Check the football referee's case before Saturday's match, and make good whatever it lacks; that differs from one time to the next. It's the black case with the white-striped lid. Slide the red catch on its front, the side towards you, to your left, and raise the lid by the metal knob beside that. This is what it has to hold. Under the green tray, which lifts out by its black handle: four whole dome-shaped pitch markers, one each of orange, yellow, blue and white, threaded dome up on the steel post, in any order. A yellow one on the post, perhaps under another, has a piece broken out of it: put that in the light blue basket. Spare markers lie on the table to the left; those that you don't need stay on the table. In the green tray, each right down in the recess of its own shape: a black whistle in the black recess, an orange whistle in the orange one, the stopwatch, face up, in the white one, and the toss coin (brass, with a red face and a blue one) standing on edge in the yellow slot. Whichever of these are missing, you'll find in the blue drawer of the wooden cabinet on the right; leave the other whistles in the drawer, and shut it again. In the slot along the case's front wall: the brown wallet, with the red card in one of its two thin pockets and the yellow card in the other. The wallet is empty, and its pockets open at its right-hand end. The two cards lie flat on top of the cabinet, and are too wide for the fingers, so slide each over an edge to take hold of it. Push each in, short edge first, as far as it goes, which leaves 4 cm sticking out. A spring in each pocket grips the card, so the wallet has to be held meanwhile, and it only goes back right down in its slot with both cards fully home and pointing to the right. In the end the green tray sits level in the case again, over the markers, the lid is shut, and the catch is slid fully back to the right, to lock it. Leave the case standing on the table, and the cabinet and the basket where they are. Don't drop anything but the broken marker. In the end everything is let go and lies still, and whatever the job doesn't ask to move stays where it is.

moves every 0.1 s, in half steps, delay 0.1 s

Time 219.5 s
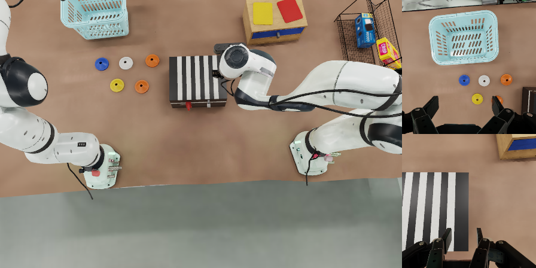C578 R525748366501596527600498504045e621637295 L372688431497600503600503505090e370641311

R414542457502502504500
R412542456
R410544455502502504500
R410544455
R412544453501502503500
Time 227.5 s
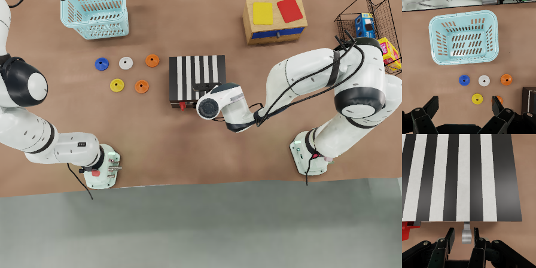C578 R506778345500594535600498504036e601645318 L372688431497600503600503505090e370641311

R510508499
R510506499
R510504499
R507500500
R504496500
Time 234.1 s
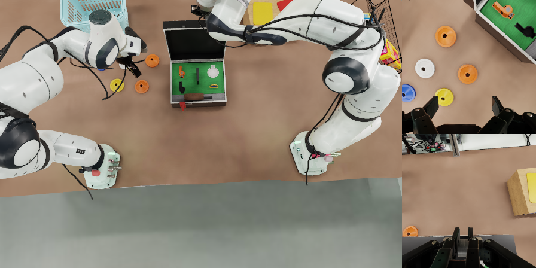C578 R504725427499594535600501501017e604651335 L418754377498600499568500427090e375635278

R499512537 L507492493
R500512535 L505492491
R499512537 L504494493
R499512537 L500498496
R499512537
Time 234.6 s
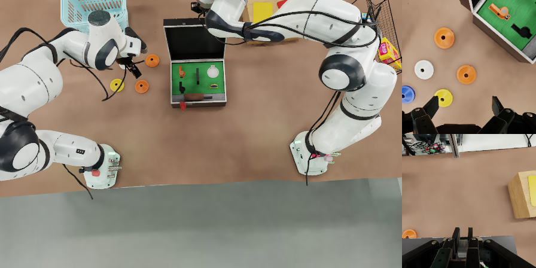C578 R504726430499594535600501501017e603653338 L418753376500600499567500426090e375635277

R499512532
R499510528
R499508521
R498506518
R500506516
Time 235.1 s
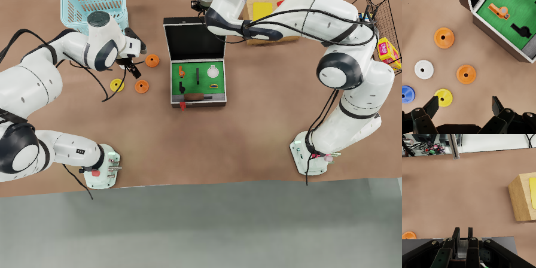C578 R504727433499594535600501501017e602654339 L418753375500600500567500425090e375635276

R500506516
R499504513
R499504509
R500502504
hold
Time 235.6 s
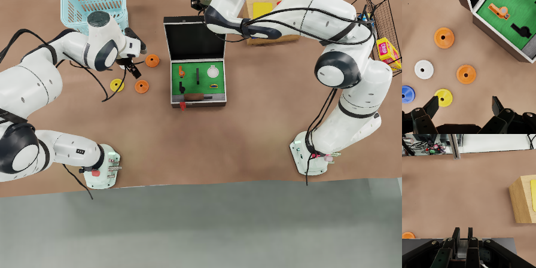C578 R504728435499594534600500503017e601655341 L418753375500600500567500425090e375635276

hold
R500498496
R500498496
R500498496
R500498496
R500498496
R500498496 L501498503
R500498496 L501496503
R500498496500502500519 L501498503
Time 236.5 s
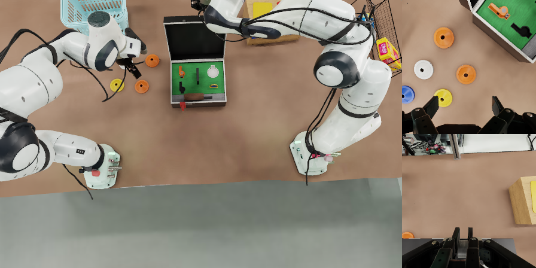C578 R504728435499594534600500504017e601655341 L418754375500600500567500425090e375635276

R500498496500502500519
R500498496500502500519
R498496499501502503511
R500494504
R501494505
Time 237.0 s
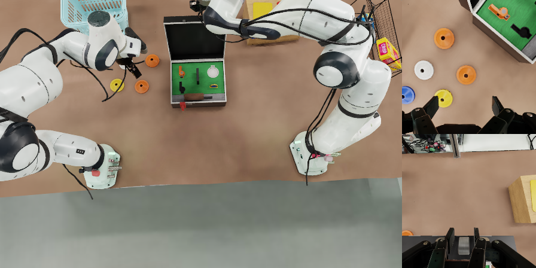C578 R504728434500594534600499504036e601655341 L419754376500600500567500425090e375635277

R501494505
R501496505
hold
hold
hold
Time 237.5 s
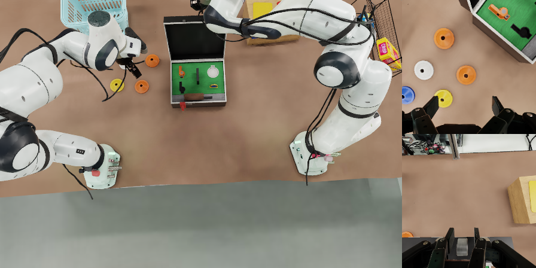C578 R504728435500594534600499503037e601655341 L419754376500600500567500425090e375635277

R496502500
R496482491
R497462482
R497450458
R495444436
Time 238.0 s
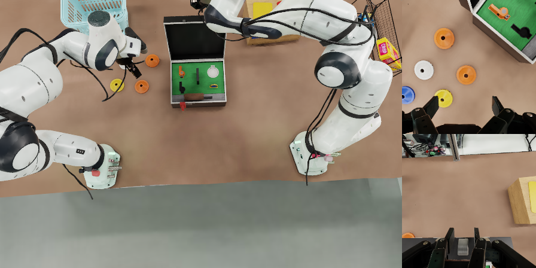C578 R504725435499594535600500503037e601654340 L418754376500600500567500425090e375635277

R496468411
R499492394496500495500
R502522389493500493500
R504540390490500494500
R506554398487500494500
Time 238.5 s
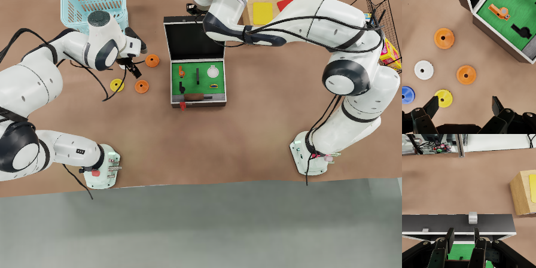C578 R500720421497594535600502504037e603650333 L418754376500600500567500425090e375635277

R504562409486502496500
R500568416485502498500
R494570421484500500500
R491572422484500500500
R489572423484500500500
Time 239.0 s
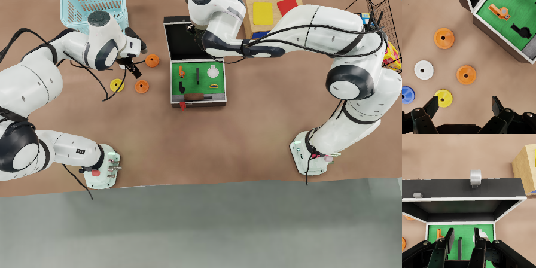C578 R500732406500597526600499503037e604648330 L418754376500600500567500425090e375635277

R486572423483500501500
R483574424483500501500
R480576425481500500500
R479578426481498500500
R475580426480498502500
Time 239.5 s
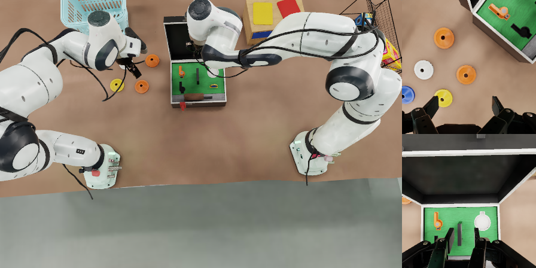C578 R499744393501599517600499503037e603649330 L418754376500600499567500425090e375635277

R476578429480500502500
R480558445486500501500
R480552453487500502500
R480544455487500502500
R479542457487500502500
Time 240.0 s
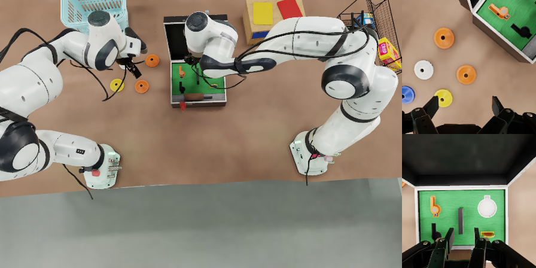C578 R497756383501600508600499503037e600650332 L418754376500600499567500425090e375635277

R482538461490500501500
R484528469492500502500
R484524472492500502500
R485522475492500502500
R485522475492500502500
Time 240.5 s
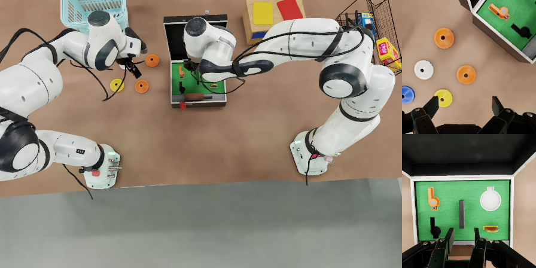C578 R496761379501600504600499503037e599652333 L418754376500600499567500425090e375635277

R485522475495500501500
R483524473495498501500
R483524473493498500500
R486520477495500501500
R485514482
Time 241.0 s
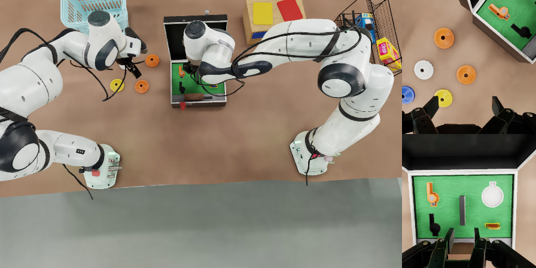C578 R495763376501600502600499503037e598652333 L418754376500600499567500425090e375635277

R488510485
R488508485
R489508487
R489508487
R490506489
R493506493
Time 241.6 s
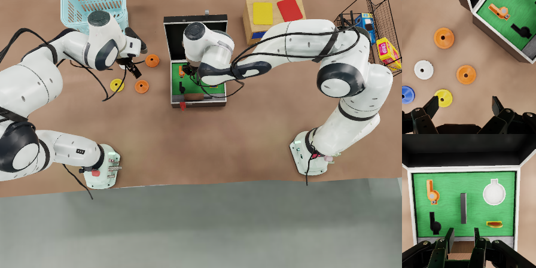C578 R494764375501600501600499503037e598653334 L418754376500600499567500425090e375635277

R495502497
hold
hold
R498498503
R498498503
R498498503
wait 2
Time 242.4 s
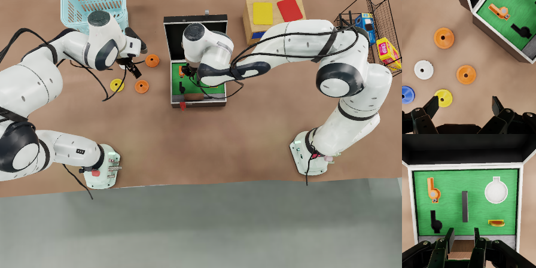C578 R494765374500600501600500503037e597653334 L418754376500600499567500425090e375635277

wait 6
R502512513
R502524524
R500544542
R499558556
R494568555
R493572550502494501500
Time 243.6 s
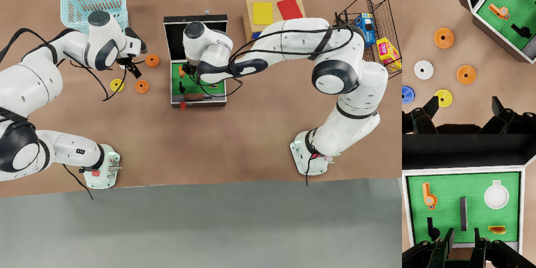C578 R494770378501600499600499501037e596656337 L418754376500600499567500425090e375635277

R491566534502492501500
R492558525502492501500
R492536516504492500500
R492518514504494500500
R494504510506494501464
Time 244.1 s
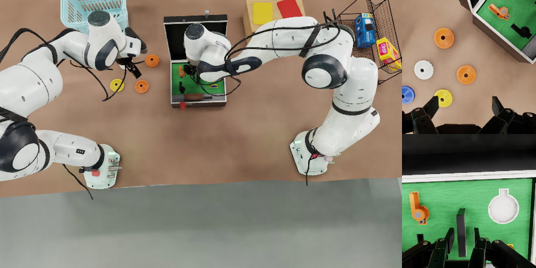C578 R494781382501600497600499501037e593662343 L418754376500600499567500426090e375635277

R495498511506494501464
R498498511506494501467
R500500512506494501476
R501500510504494500486
R502500508504496500487
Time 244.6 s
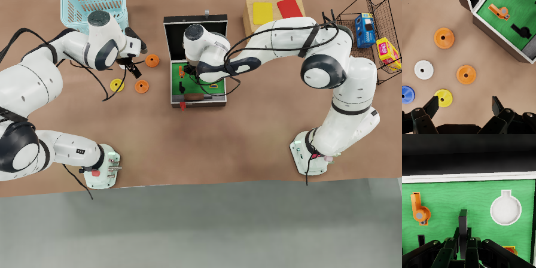C578 R493782383500600498600500502013e592662343 L418753376500600500567500426090e375635277

R502500508504496500487
R503500507503498499487
R501500505
R501500505
R501500505
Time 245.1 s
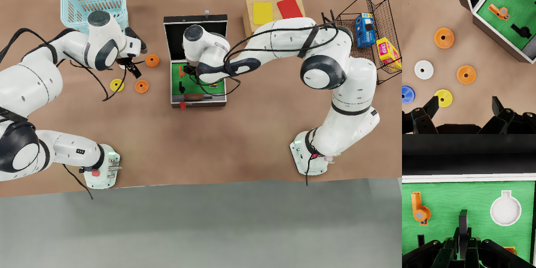C578 R493781383501600499600499503013e592662342 L418753376500600500567500426090e375635277

R501500505
R501484505
R501466505
R501446505
R501428505
R506398506
R508374502
R508380502
R534392498
R559410492
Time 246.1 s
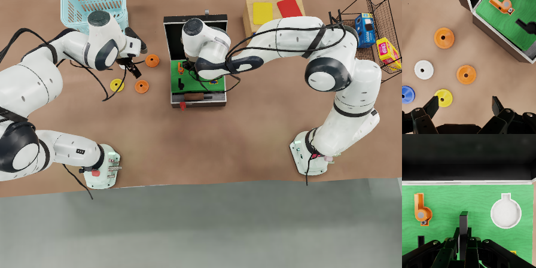C578 R492771385500600502600500504014e594658339 L418753376500600500567500426090e375635277

R589436481494502499490
R610456473494502499490
R620466468495502497490
R621470466
R618472464
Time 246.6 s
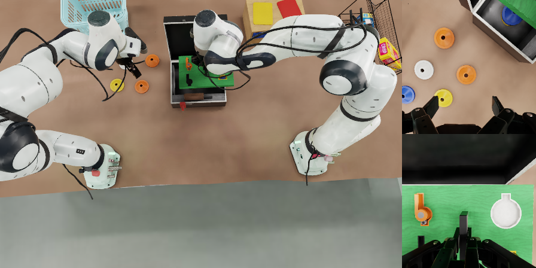C578 R505764386501600501600499505014e602651333 L418753376500600500567500426090e375635277

R617472466
R616472468 L520504503
R615472469 L539510505
R614472471 L568516508
R614474471 L590522513
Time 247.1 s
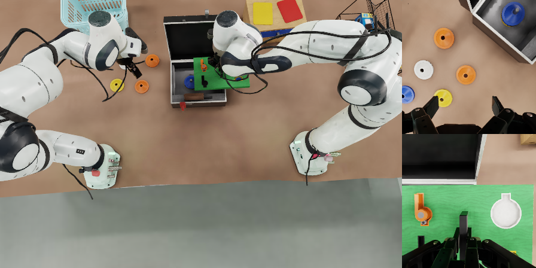C578 R523763384501600500600499505014e611643323 L420753375500600500567500426090e375635277

R613474473 L605530520
R613474476 L611534526
R612474477 L611538530
R610476478 L612540531
R610476478 L613540529
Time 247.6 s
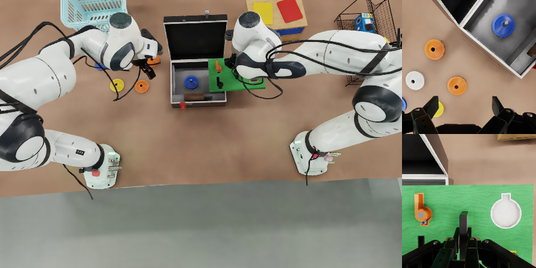C578 R542762382502600499600499505014e618639311 L435756376498600500567501426090e379636285

R608478477 L614538528
R607478479 L616538529
R607478479 L617538527
R606478480 L617540527
R606478480502504504490 L618540525
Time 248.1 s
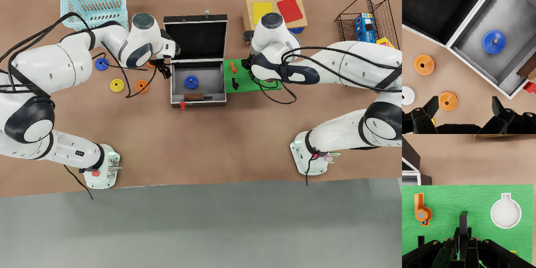C578 R560762380502600499600498506014e625637299 L451760379497600500567502426090e384638298

R603480481502504504490 L616546524499500495500
R603480481 L616550524499500495500
R594480480 L613558522499500495500
R580480481 L608564519499500495500
R555482482 L587554515497500493500
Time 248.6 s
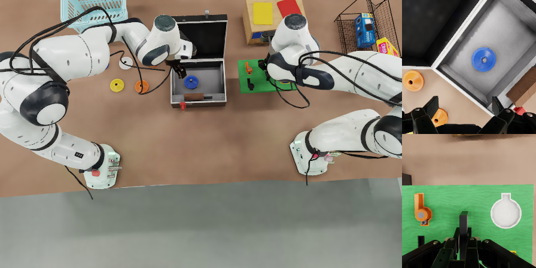C578 R578761379501600500600499505014e630637289 L467766381497600501567503426090e389643310

R531482484 L574554513497500493500
R516484486 L565552512499500495500
R507484488 L559548510500500493500
R506486490 L556546508500500493500
R505486491 L547536508
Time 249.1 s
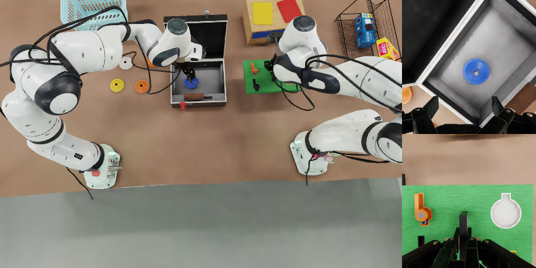C578 R583760378501600501600499506013e632638284 L476773382498600500567502426090e394648318

R504486490 L541534509
R505486491 L537530509
R505490491 L537530509
R504494493 L537530509
R502498497 L538532507
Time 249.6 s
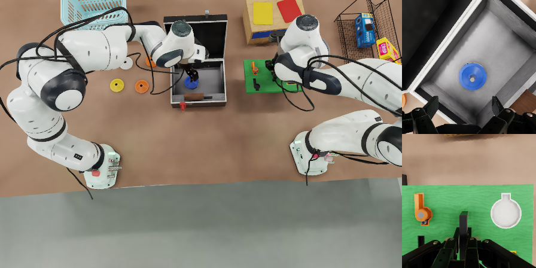C578 R583759377500600500600500504013e633638282 L479776383498600500567501426090e396650321

L538532507
L534528506
L529524506
L525520506
L522518506
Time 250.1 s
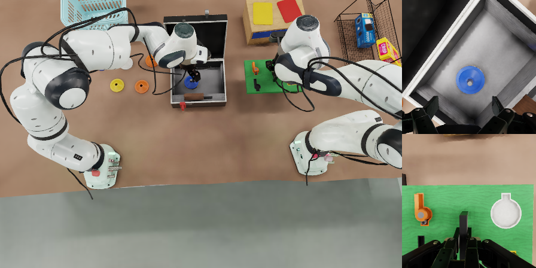C578 R584758377500600500600500504013e633638281 L481779383498600500567501426090e398652323

L518516504
L512512503
L508506502
hold
hold
